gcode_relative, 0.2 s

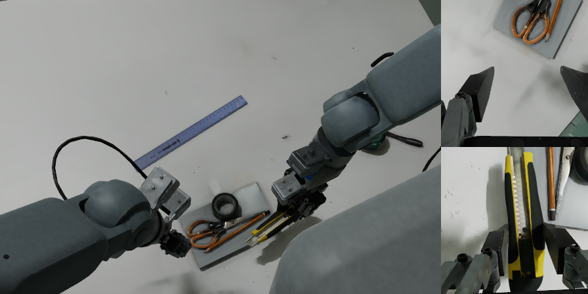R 311 -86 69, -5 34 -94, 99 13 0, 35. L 348 144 135, 12 -27 -96, -90 -43 0, 65. Camera 2 215 1124, 42 -21 -88, -44 -90 0

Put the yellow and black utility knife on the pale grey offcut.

T1 G91 G1 X-0.1 Y22.1 Z-0.7 A-0.2 B0.2 C-1.9 S22.4
T2 G91 G1 X2.4 Y25.9 Z9.8 A0.5 B0.2 C3.1 S78.0
